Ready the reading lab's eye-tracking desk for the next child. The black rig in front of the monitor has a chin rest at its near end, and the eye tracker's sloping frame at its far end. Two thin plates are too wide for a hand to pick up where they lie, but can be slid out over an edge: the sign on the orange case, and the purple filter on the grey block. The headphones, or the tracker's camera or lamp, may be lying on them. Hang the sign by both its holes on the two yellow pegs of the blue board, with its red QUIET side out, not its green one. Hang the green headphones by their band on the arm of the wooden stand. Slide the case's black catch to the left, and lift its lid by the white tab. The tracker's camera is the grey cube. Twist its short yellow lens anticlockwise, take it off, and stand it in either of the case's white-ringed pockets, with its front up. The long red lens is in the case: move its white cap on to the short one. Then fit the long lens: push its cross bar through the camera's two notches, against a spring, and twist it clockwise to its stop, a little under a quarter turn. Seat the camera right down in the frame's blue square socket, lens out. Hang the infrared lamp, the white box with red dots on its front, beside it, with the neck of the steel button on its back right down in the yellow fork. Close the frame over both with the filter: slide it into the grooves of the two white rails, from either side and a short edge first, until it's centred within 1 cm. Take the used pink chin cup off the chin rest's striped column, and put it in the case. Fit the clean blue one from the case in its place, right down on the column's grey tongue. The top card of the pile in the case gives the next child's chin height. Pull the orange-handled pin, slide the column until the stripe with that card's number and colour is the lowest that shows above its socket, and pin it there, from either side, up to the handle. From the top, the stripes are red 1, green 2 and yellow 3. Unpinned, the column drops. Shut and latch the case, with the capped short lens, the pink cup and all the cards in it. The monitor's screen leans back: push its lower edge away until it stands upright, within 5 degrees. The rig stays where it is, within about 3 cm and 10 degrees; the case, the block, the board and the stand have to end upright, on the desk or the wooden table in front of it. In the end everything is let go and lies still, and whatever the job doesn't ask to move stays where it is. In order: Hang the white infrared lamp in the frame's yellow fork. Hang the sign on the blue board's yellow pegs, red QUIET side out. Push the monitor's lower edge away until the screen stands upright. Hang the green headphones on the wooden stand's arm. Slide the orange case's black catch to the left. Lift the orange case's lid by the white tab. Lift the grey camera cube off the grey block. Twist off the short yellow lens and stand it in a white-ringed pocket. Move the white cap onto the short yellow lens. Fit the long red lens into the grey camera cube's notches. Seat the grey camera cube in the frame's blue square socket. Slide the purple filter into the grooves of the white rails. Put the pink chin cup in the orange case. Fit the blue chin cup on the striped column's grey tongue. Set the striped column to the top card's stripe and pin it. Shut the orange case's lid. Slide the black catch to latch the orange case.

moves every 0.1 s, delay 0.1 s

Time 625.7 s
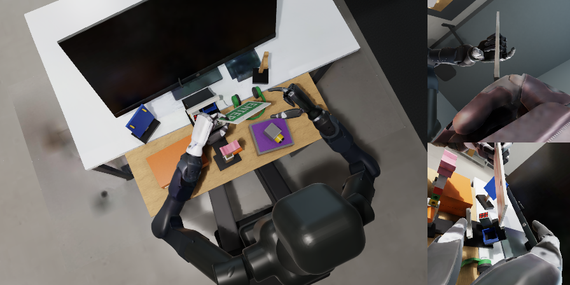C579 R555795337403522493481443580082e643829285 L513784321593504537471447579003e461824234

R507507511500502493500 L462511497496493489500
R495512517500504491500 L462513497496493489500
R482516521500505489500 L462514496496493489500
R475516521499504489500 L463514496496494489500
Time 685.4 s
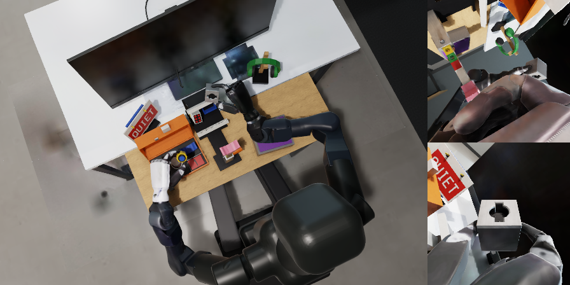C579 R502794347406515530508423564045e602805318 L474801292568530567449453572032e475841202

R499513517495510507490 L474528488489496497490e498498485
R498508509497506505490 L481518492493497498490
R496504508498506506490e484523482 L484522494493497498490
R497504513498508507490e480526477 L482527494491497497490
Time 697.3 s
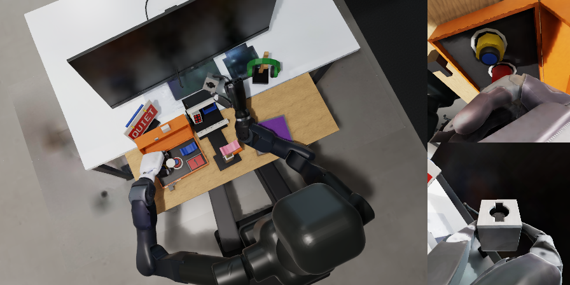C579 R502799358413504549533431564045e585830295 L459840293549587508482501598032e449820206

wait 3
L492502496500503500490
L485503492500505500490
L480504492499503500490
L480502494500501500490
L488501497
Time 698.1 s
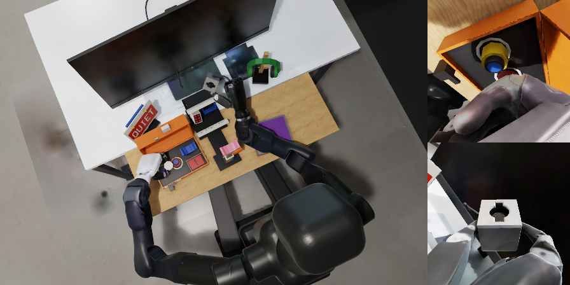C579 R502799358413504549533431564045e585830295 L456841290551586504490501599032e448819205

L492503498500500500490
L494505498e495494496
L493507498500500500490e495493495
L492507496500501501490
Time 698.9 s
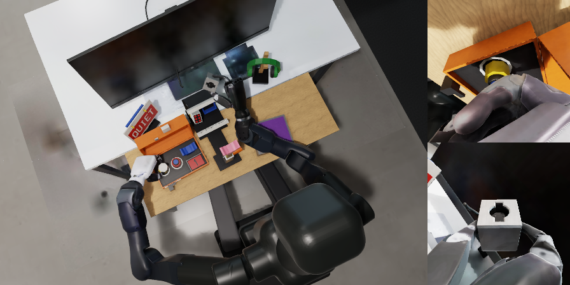C579 R502799358413504549533431564045e585830295 L451844289551586504492500600032e446816203

L498502499
hold
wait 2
L498503499
L497506499
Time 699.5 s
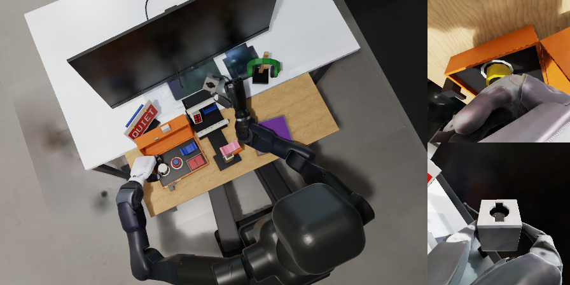C579 R502799358413504549533431564045e585830295 L451845289551586503492501600032e446816203

L497505500
L498503500
hold
hold
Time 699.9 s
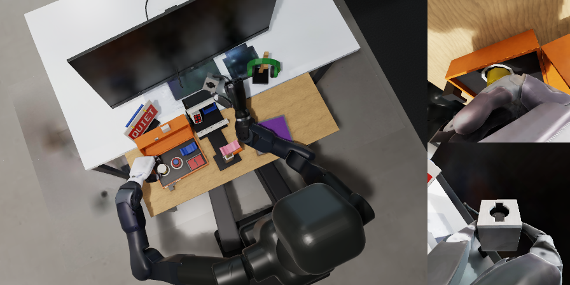C579 R502799358413504549533431564045e585830295 L450846288551586503492501600032e446816203

hold
L500504500
L500507500
L500507499
L500507499
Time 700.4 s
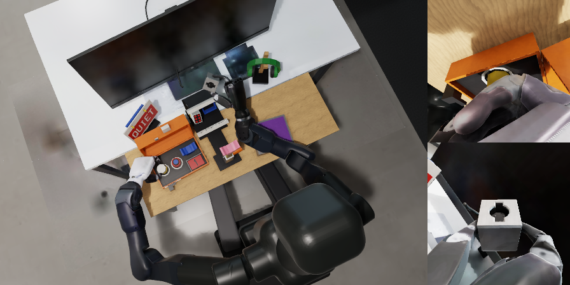C579 R502799358413504549533431564045e585830295 L449847288550586504492500600032e446816203

L500509500e497496498
L500508499e496494498
L500505498
L499502499
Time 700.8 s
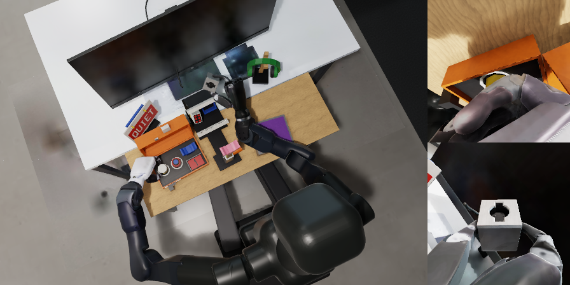C579 R502799358413504549533431564045e585830295 L450849289550586504492500600032e446815202

L500502499
L500502499
L500503499
L500502499
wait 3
L500501500500500500528
L500500500500500500528
L499500500500500500515
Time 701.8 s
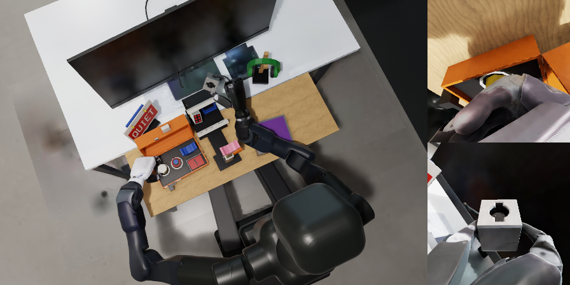C579 R502799358413504549533431564045e585830295 L450849288550586504492500600039e446815202

L499497502501500500505
L499497502
L500497501
L499493501
L499489501
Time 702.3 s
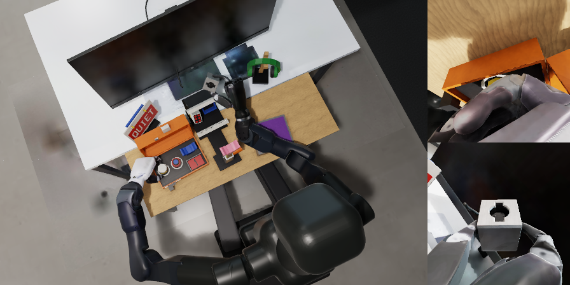C579 R502799358413504549533431564045e585830295 L449850288551586503492501600047e445815202

L501478502501501502500
L502468503502500503500e488481497
L511470506504500507500e491484496
L516479506504500511500
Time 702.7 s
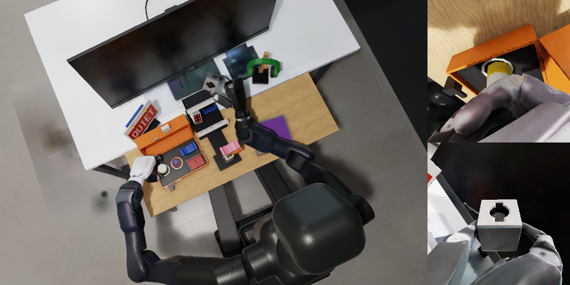C579 R502799358413504549533431564045e585830295 L450842289548588504492500600047e444812202

L519487505503501509500
L517497506502501507500
L513503507501500505500
L512505507500500503500
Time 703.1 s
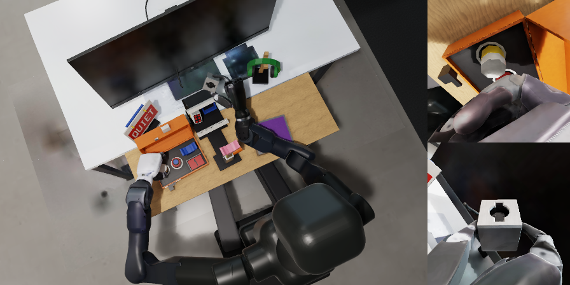C579 R502799358413504549533431564045e585830295 L455838291536593507492495600047e443810202

L511504506500500503500
L509503505500500503500
L508503504500500503500
L507504504
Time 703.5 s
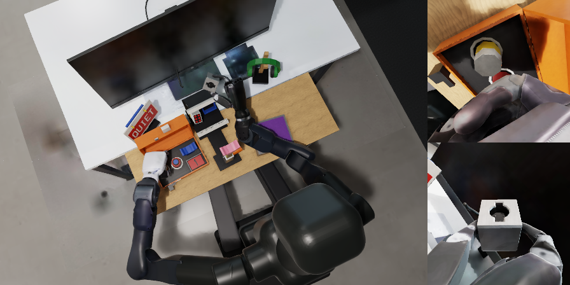C579 R502799358413504549533431564045e585830295 L458840292532595507491495600047e444812204

L508503505500500502500
L506502504
L504500502
Le504506502
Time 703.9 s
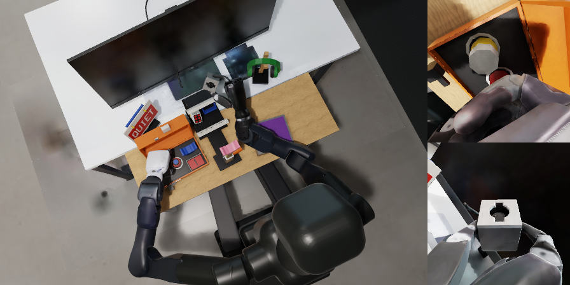C579 R502799358413504549533431564045e585830295 L461841294529595507491495600047e445814205

Le504505502
L502499501
hold
hold
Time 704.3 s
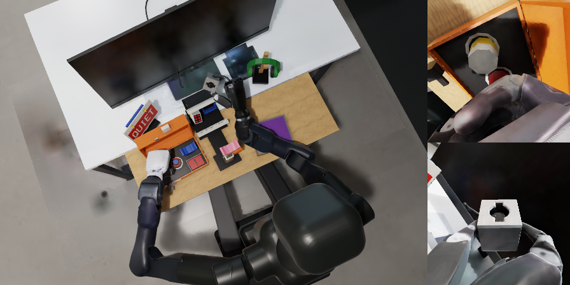C579 R502799358413504549533431564045e585830295 L461841294529595507491496599047e446815206

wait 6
L502507500
L504513501
L505515501
L504511500
L503508500
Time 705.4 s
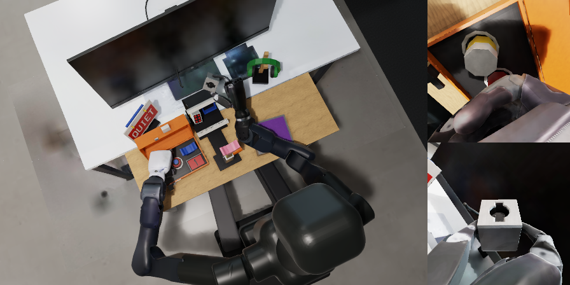C579 R502799358413504549533431564045e585830295 L462844294529595507491495599047e447817206

L502507501
L502509501e508510501
L503509500e508511501
L504509500
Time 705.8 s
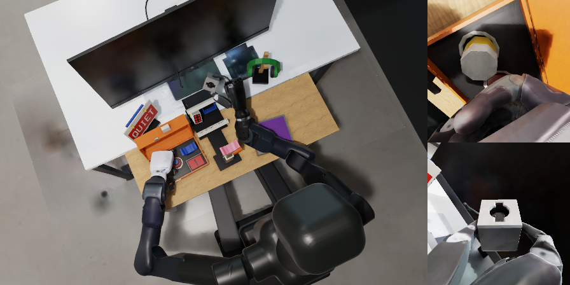C579 R502799358413504549533431564045e585830295 L463847294529596507492495600047e449819206

L502508500
L500504500
L500501501
hold
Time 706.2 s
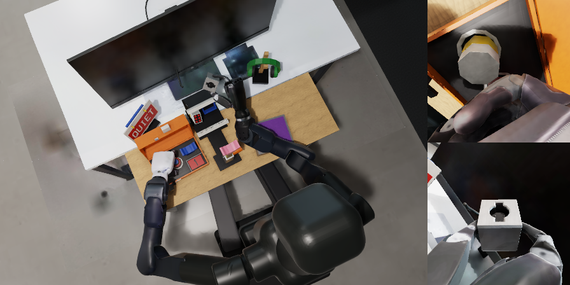C579 R502799358413504549533431564045e585830295 L464849294529595507491496600047e450821206

hold
L499500501500499501460
L499500501500499500460
L501500500500500500474
L501500500500500500474
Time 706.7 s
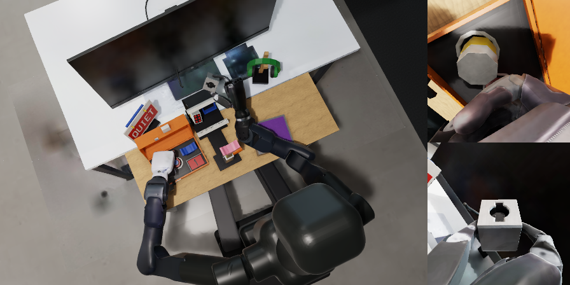C579 R502799358413504549533431564045e585830295 L464849294529596507491495599032e450821206

L500500500500500500474
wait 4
L500496500
L500491500
L498474501502499499490
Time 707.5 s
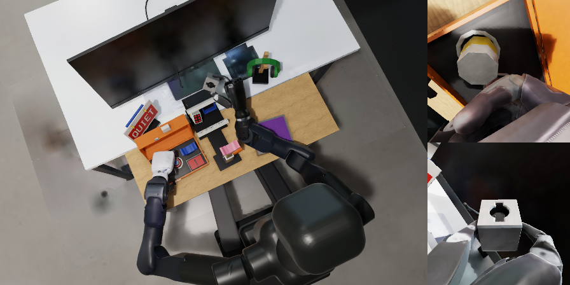C579 R502799358413504549533431564045e585830295 L464849294529596507491496600032e450821206

L498458501504499499490
L495446505512497499490
L490443508517494498490e500501497
L497448513519493499490e509511505
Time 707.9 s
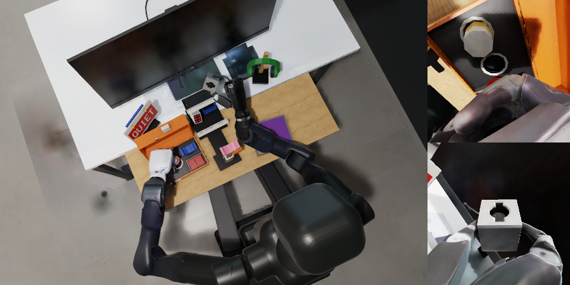C579 R502799358413504549533431564045e585830295 L463834295531594517488487598032e448819207

L506454519519492499490
L520459526519494499490
L524458532519495499490
L527457537517496498490e530520551
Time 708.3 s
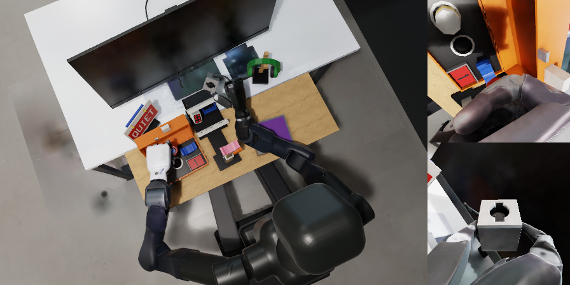C579 R502799358413504549533431564045e585830295 L465816303527586542477463590032e453823212

L529458538515496497490e536519558
L534458541514497494490
L535459541513498494490
L535461540512498494490e542501558
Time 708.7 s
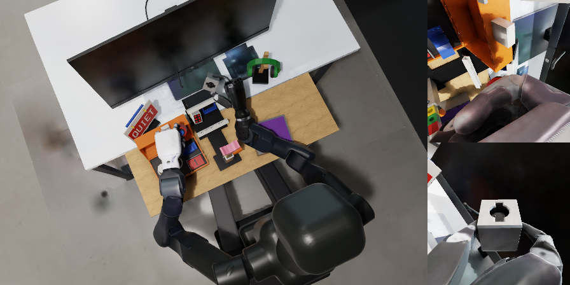C579 R502799358413504549533431564045e585830295 L474802317526576560469448580032e464828231

L536463540510498494490e550500557
L541465540510499492490
L542464539510499493490
L535471532508499494490e549492539
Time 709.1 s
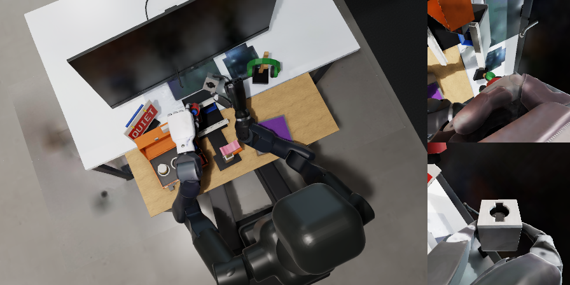C579 R502799358413504549533431564045e585830295 L486789332528566570461441571032e480827250

L529478525506500495490e544494529
L520484518504500496490
L516487514503500498490
L510489511503499499490e528496512
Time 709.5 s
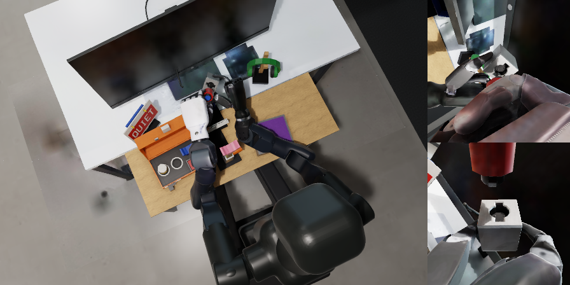C579 R502799358413504549533431564045e585830295 L497782341531559574457439566032e495825261

L507492507e530498509
L507499506
L504503506
L501506505e519503500
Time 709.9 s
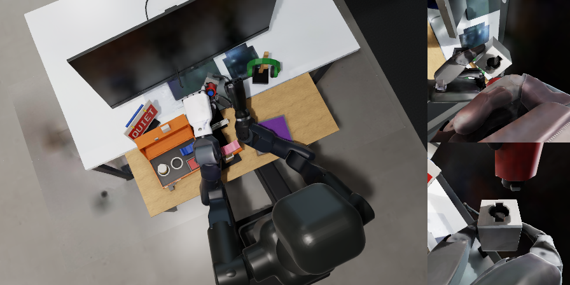C579 R502799358413504549533431564045e585830295 L499780344531557576456438565032e503824264

L500506504e521503500
L502507505
L502507505501500499490
L500505503
